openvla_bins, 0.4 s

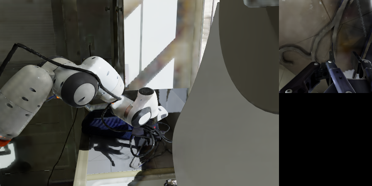R 67 257 1278, 11 78 62, -95 -11 30, 35. Camera 693, 0 -95 -30

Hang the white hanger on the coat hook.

128 128 128 129 128 129 102
